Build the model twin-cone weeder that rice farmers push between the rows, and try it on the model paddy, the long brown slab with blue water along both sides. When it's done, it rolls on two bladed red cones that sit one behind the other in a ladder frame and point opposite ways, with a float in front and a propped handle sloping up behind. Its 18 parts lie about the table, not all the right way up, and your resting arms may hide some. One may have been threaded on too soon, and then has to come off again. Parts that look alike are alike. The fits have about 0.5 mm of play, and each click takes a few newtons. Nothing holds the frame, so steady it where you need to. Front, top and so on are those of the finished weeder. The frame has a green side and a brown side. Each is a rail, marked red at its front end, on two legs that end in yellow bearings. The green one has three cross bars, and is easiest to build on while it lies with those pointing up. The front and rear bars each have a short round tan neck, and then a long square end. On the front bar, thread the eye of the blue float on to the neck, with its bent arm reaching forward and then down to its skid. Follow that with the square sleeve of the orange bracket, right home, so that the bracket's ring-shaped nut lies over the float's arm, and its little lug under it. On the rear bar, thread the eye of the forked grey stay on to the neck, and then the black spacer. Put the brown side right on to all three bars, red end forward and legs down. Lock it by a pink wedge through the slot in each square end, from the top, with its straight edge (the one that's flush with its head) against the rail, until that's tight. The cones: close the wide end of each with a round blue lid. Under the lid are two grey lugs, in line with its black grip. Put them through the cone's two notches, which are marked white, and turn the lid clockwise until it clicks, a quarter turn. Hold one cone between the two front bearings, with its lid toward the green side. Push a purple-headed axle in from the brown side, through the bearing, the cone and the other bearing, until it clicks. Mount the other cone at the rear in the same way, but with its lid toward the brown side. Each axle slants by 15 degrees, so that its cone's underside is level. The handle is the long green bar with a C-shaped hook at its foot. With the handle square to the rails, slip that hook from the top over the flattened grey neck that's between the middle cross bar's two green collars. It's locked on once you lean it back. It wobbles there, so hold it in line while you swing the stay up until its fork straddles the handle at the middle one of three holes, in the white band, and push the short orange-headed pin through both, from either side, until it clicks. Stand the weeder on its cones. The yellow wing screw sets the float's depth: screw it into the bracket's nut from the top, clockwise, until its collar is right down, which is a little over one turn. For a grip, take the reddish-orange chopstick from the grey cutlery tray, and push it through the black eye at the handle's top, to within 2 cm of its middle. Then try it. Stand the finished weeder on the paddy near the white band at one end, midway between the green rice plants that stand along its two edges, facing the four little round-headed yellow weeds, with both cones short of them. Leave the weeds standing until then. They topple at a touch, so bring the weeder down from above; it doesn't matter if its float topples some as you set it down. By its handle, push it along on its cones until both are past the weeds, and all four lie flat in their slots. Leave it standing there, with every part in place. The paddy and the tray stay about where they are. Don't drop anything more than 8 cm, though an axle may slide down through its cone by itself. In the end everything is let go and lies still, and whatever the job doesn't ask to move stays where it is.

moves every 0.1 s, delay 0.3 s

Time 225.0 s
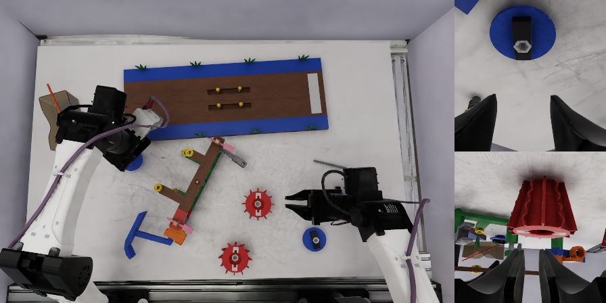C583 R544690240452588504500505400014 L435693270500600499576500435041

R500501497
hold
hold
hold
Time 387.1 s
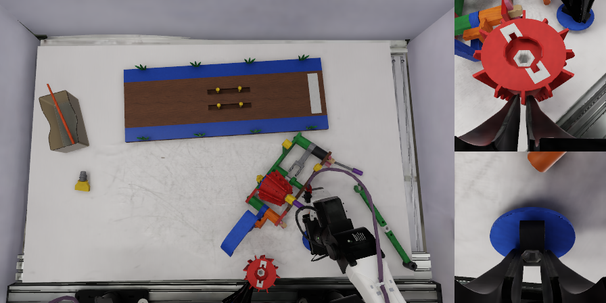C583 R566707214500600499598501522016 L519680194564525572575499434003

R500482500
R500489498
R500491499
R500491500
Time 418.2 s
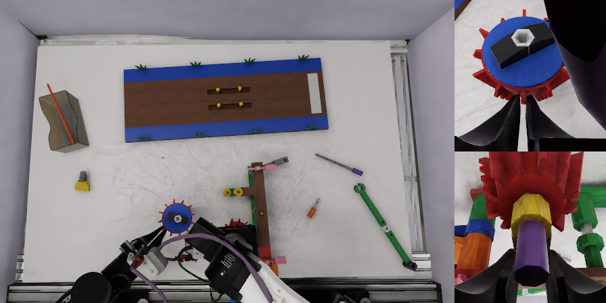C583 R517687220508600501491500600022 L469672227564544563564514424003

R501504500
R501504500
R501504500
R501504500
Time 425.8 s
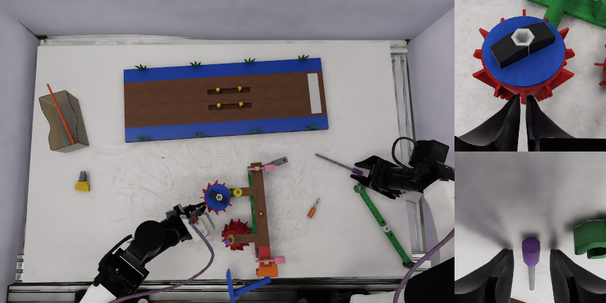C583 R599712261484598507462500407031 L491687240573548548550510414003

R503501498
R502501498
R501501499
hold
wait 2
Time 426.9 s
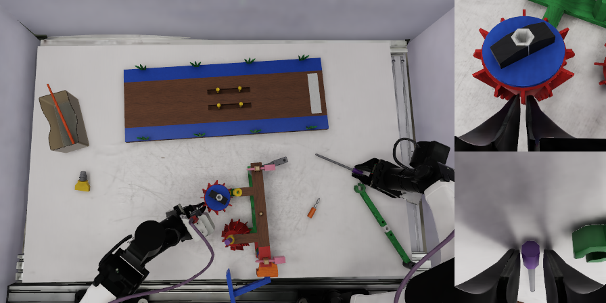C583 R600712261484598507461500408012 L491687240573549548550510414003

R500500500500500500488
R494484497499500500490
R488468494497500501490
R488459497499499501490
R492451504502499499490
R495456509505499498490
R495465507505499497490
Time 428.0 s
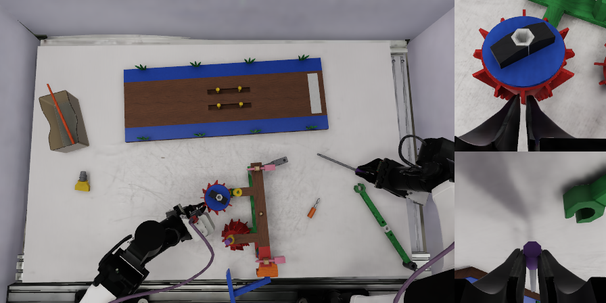C583 R598705260483598505461497408012 L491687240573549548550510414003

R497482504503499499490
R499486504503500498490
R500493503
hold
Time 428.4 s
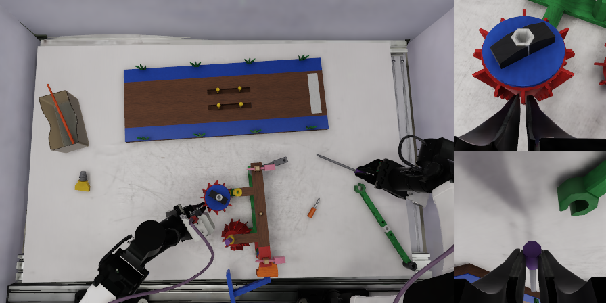C583 R597703260483598505461498408012 L491687240573549548550510414003

R500503499
R500504499
R500503499
R500503500
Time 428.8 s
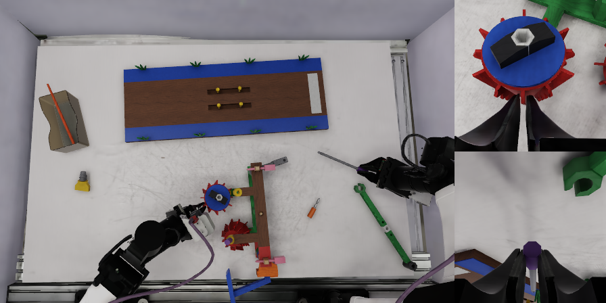C583 R597699261484598508461501408012 L491687240573549548550510414003

R500503500
R500503499
R500503499
R500503500
R500503500
R500503499
R500503499
R500503500
R500503499
R500503499
R500503499
R500502500
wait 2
R490482510505484491490
R480463520510469482490
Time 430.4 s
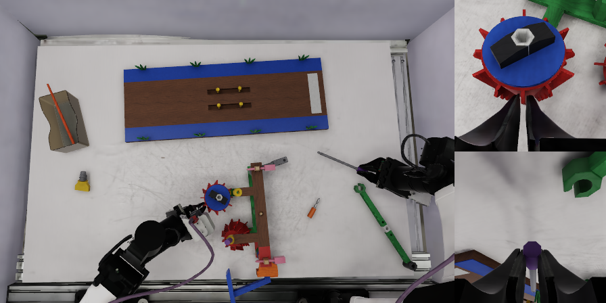C583 R597699261484598508461501408012 L491687240573549548550510414003

R468442529516458475490
R463423533521455472490
R463413525524457472490
R464409518524460472490
R464410510524463472490
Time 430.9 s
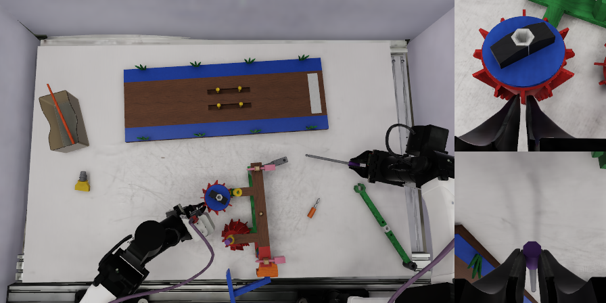C583 R586691268495599514493514401012 L491687240573549548550510414003

R463412506524465472490
R465415499524467473490
R467415495524469474490
R464418498531471474490
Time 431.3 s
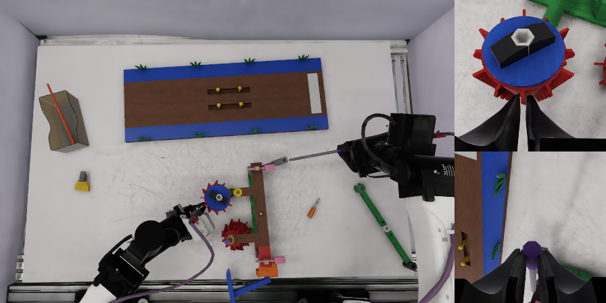C583 R571668273505593537536533413012 L491687240573549548550510414003

R460420503537471473490
R451434503542471473490
R446446504545471474490
R446461496545474476490
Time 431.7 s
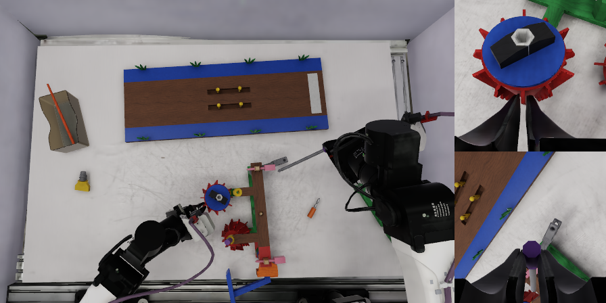C583 R558651272507582556565539435012 L491687240573549548550510414003

R448464491546477479490
R455465481545480484490 L504500502
R460463474545483489490 L508501503501499499498
R471464474539488495490 L511502503
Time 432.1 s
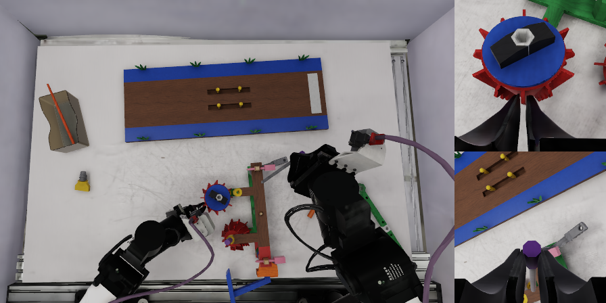C583 R536647264495557582592535481012 L491687240573549548550510414003

R479468475534491499490 L512502503501500499498
R488475486525496502490 L508498506
R494484493519499503490 L505495508502498498498
R497489500513502503490 L502496506502497498498
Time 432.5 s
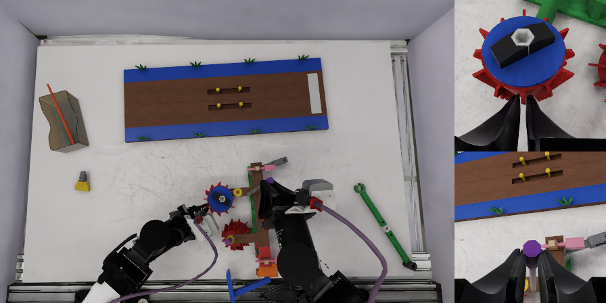C583 R523648252480533592596526512012 L493689238574550545548509413003

R498494502509502503490 L502496505502497498498
R499488503508502503490 L501496505502497498498
R500485504507502504490 L501496505502498498498
R501483504507502503490 L501496505502498498498
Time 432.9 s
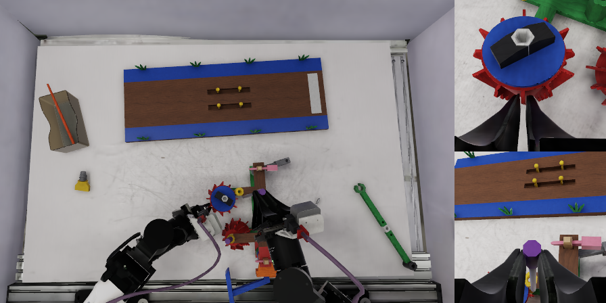C583 R521651249477525594596523518012 L494689239574550546548509413003

R502484504507502503490 L501497505
R502485503506502503490 L500498504
R502485503506502503490
R502485503506502503490 L498502499
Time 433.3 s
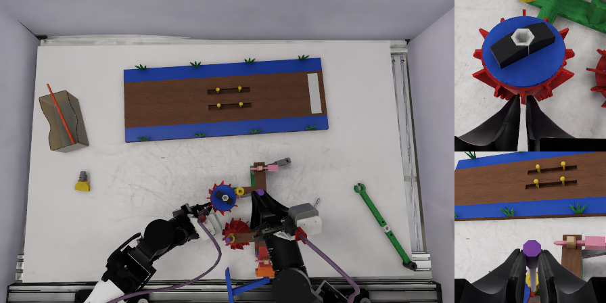C583 R521652249476524594596523518012 L495688240574548547549510413003

R502485503505502503490 L498504498
R502486503504502503490 L498504498
R502491501503501502490 L498504498
R501496500 L498504498
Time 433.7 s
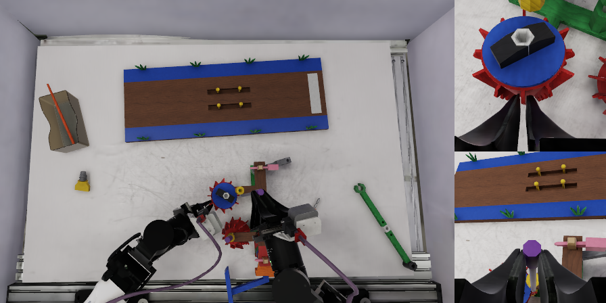C583 R521651249477522595596523518012 L495687241574547548550511414003

L498504498
R499503499 L498504498
R499505499 L498503498
R499504499 L498503498
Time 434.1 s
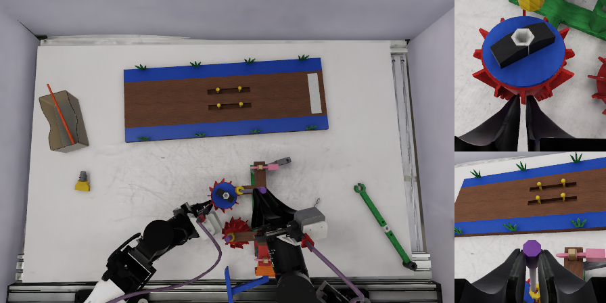C583 R521647250478516596595526517012 L495687241574547549550511414003

R499504499 L498503498
R499505499 L498503498
R499504499 L498503498
R499504499 L499502499
R499503499
R499502500
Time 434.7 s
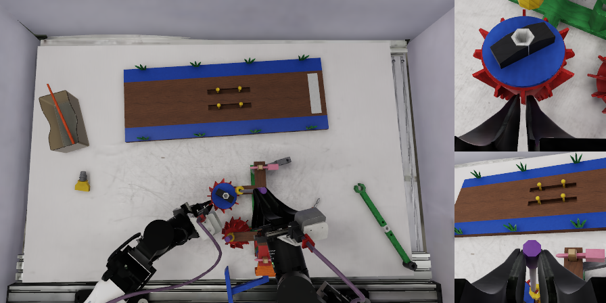C583 R521647250478517596595525517012 L495688241574547548550510414003

hold
hold
hold
hold
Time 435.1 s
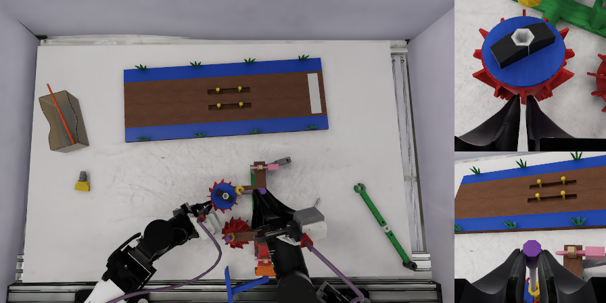C583 R521648249477518596595525518012 L495688241574548548550510414003

L502501501
L504501503
L505501504
L507501506
L509500507
L509500507
L500500500
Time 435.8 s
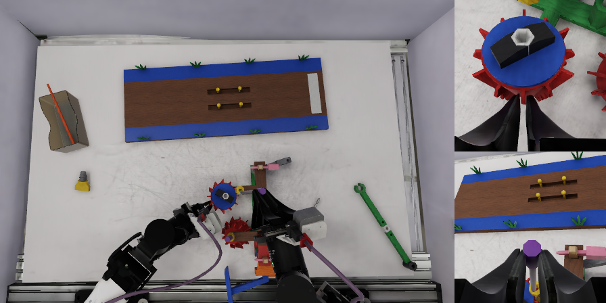C583 R521648249477518596595525518012 L495689241574548548550510414003

L500500500
hold
hold
L501497499501500500498
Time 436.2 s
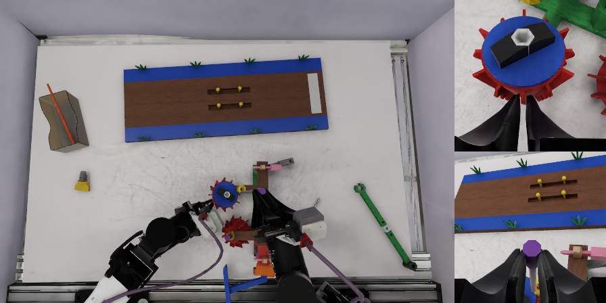C583 R521648249477518596595525518012 L496689241574547548550510414003

L501495498502501501498
L503494499
L504494500
L506494501
L508495502
L510496502
L511497502
L511497503
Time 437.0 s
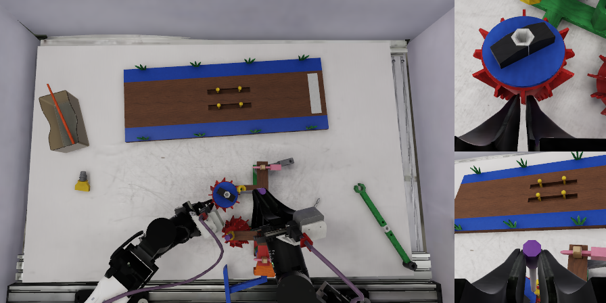C583 R521648249477518596595525518012 L496689241574547548550511414003

L510497503
L509497502
L500500500500500500498
hold
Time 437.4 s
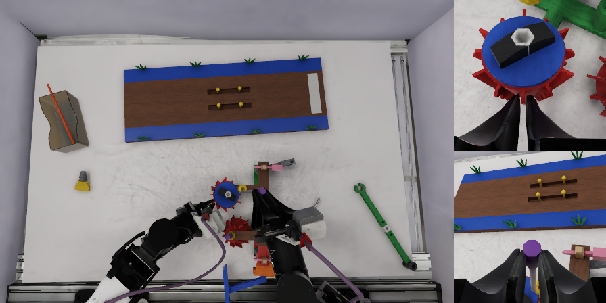C583 R521648250477518596595525518012 L497689241573547549550511414003

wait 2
L500498499
L501497499501501500498
L501495499
L501493498502501499498
L501493498
L501493498
L501493498
L501493498
L501494499
L501494500
L501496501
L500498501
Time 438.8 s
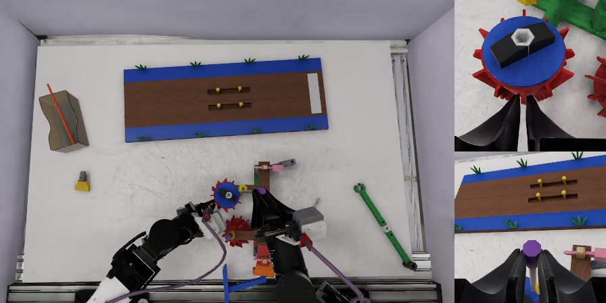C583 R521648250477518596595525518012 L497688241574547549549512414003

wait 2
L502499502
L504499503
L505499504
L507499505
L508500506
L509500507
L509499508
L508496509
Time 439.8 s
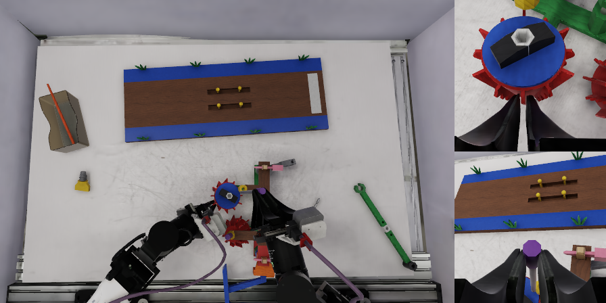C583 R521648250477518596595525518012 L497688241574547548549512414003

L507494509
L506495508
L506495508
L506494508
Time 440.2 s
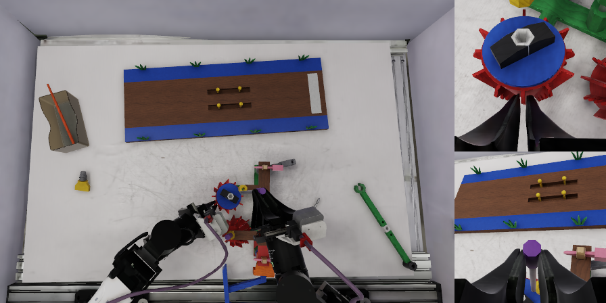C583 R521648250477518596595525518012 L498689240574548548548512413003

L506495508
L504496506
L502497503
L501498501
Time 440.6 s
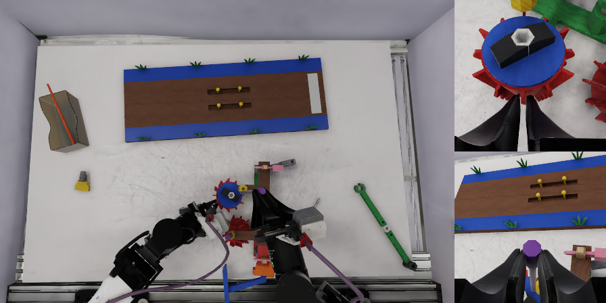C583 R521648250477518596595525518012 L499688242574547548549512413003

hold
hold
hold
hold
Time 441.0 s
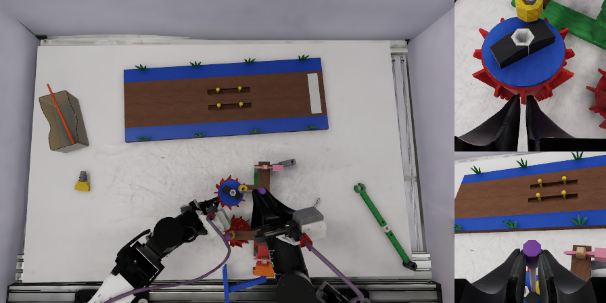C583 R521648250477518596595525518012 L499687243574546549549513414003

R503499501501501500490 L500502499
R505499503502501501490 L500504499
R506499503 L500504499
R508501503 L500505499
R510501503502501500490 L499506499
R510501502 L498506498
R506499500 L498506498
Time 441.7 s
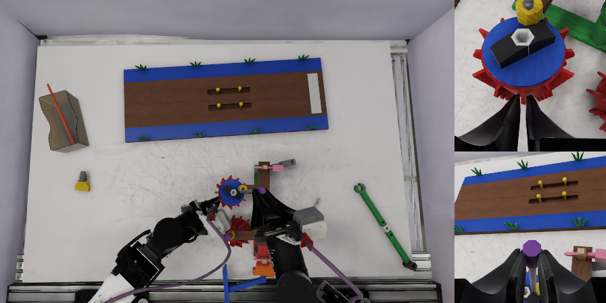C583 R521648250478517596595525517012 L500687243574545549549513414003

R504495499 L498506498
R503492498503499500490 L498505498
R503493498 L498505498
R503494498 L498505498
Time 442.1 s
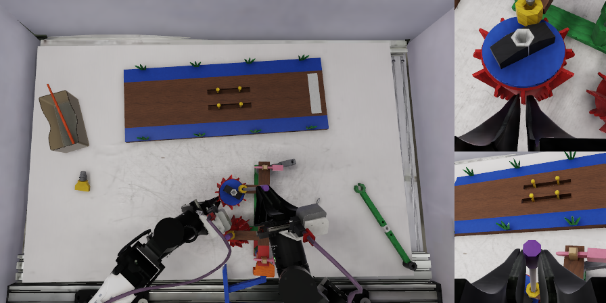C583 R523650251479517596596525516012 L500687243574545549549513414003

R503494498 L498505498
R503494498 L498505498
R502496499 L498505498
L498504498
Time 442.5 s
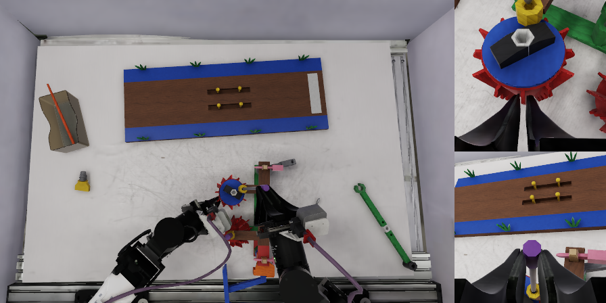C583 R523650251479516596595525516012 L500687243574545549549513414003

R500502500 L499503499
R499503500
hold
hold
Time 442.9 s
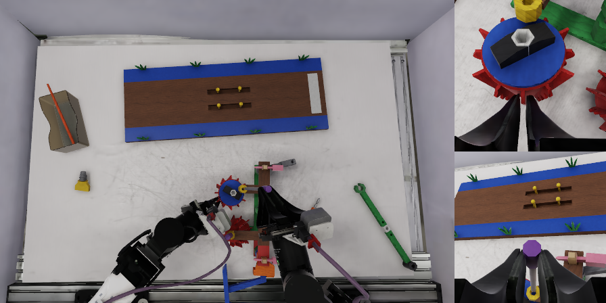C583 R524648251479514597595525517012 L500688243574546549549513414003

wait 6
L501501501
L503501502
L504502502
L506500503
L507499504
L509499504
L509499505
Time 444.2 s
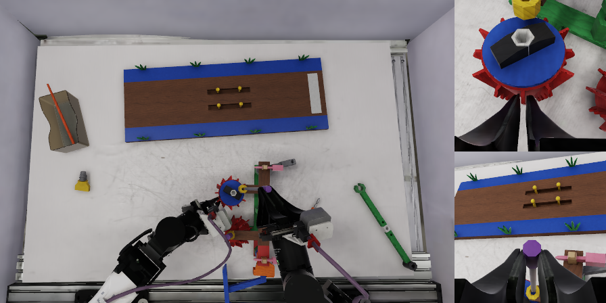C583 R524648251479514597595525517012 L500689243574546549549512414003

L510499505
L509499506
L509499506
L509499505
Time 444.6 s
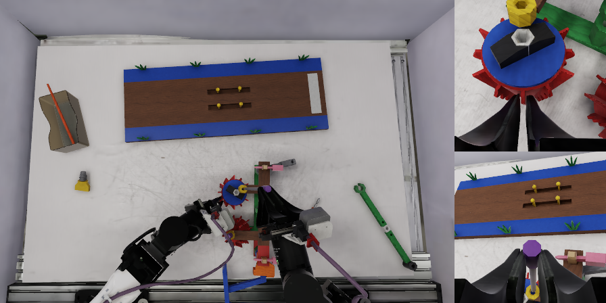C583 R524648251479515597595524517012 L502690243575546548548512413003

L509499505
L507499504
L504498504
L503498503
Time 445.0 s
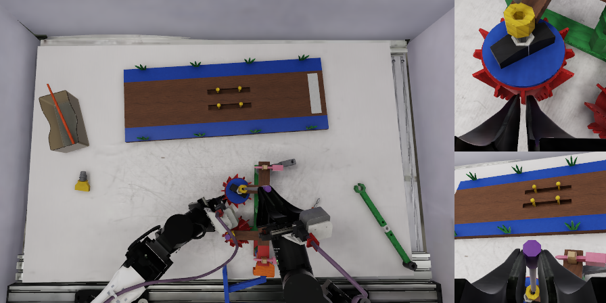C583 R524648251479515597595524517012 L504691244575546548548512413003

L502498503
L502498503
L502498503
L502498503
L501498502
L500498501
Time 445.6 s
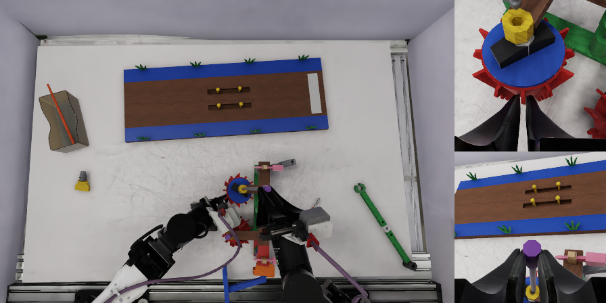C583 R524648251479515597595524517012 L505691245575546548549512413003

L500498500
L500498500
L500498500
L500498500
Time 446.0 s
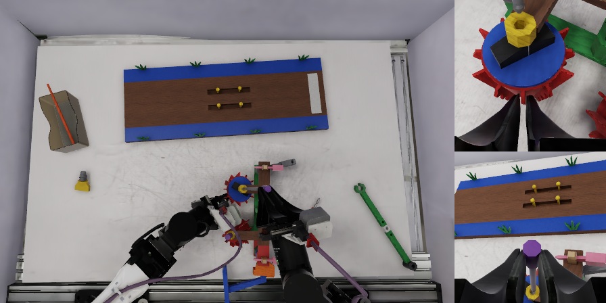C583 R524648251479515597595524517012 L505691245574546549549512414003

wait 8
R499500500
R497501499500499501490
R496503499
R497505500
R497506500
R496506500
R496503500
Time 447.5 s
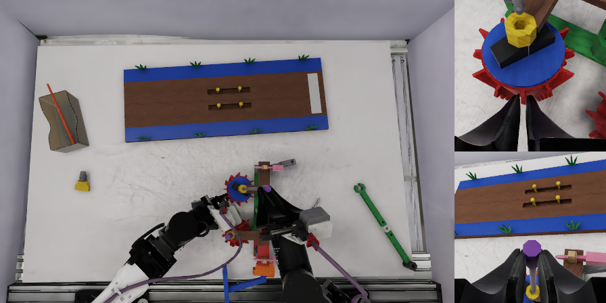C583 R524649251479515597595525517012 L505691245574546549549512414003

R496501500
R496502500
R496503500
R496504499
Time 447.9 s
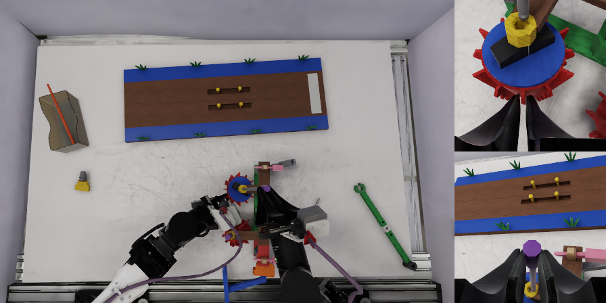C583 R524651251479516596596524517012 L505691245574546549549512414003

R496505499
R497504499
R497503499
R498502499
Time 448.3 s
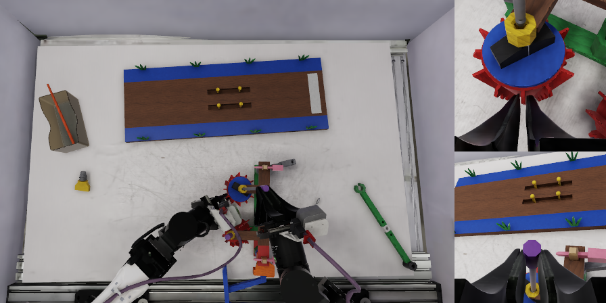C583 R523652251478516596595525517012 L505691245574547548549512414003

R498501499
R498501499
R498500499
hold
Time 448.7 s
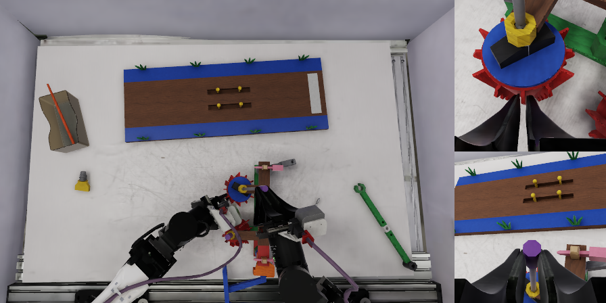C583 R523652251478516596595525517012 L505691245574547548549512414003

hold
hold
hold
R499500500500499500504
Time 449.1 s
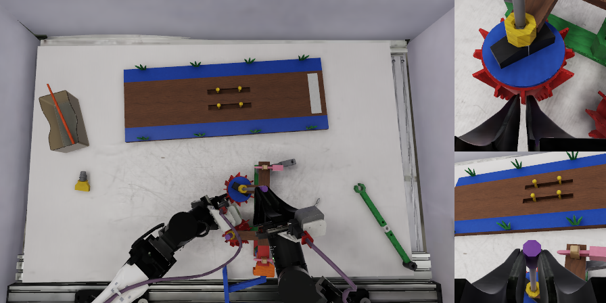C583 R523653251479515597595525517012 L505691245574547548549512414003

R498501501
R499502502501500500509
R500503502
R499504501
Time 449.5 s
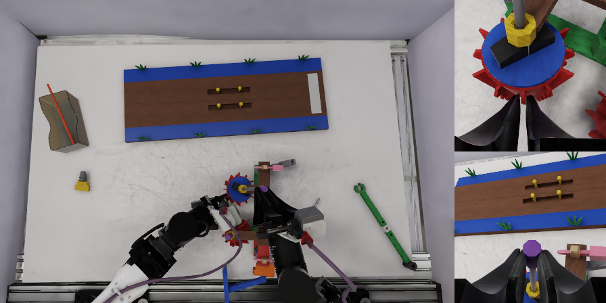C583 R523653251479515597595525517012 L505691245574547548549512414003

R498503501
R497504501
R498505501
R498504501
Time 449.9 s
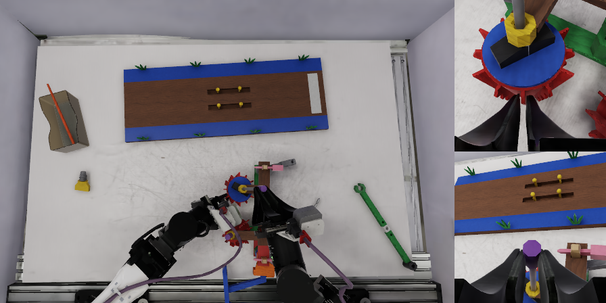C583 R522655251479515597595525517013 L505691245574547548549512414003

R498504501
R499504501
R499506500500500500500
R500504500
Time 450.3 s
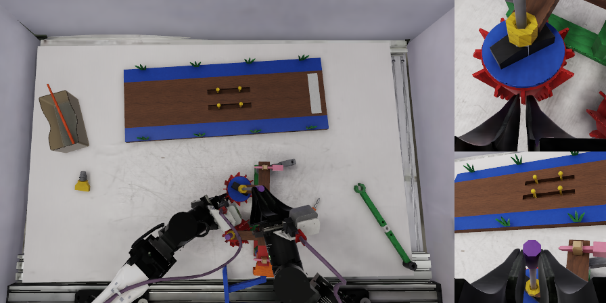C583 R521657251478515596595525517013 L505691245574547549549512414003

R500501500
hold
hold
hold
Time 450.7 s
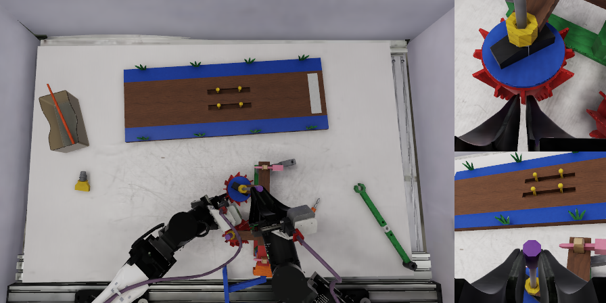C583 R521658251478515596595525518013 L505691245574547549549512414003

R499502501
R498504501501500501500
R497507501
R497508501
R497505501
R498504501
R498504501
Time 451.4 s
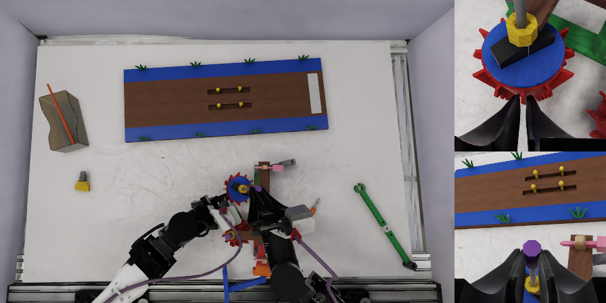C583 R520661251478515596595525518013 L505691245574547549549512414003

R498504501
R498505501
R498505501
R498504501
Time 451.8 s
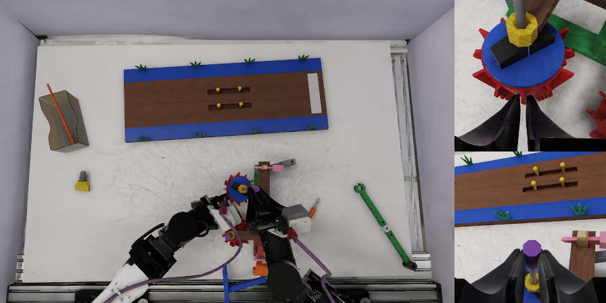C583 R520664251478515596595525518013 L505691245574547549549512414003

R498504501
R498504501
R498504501
R497505501
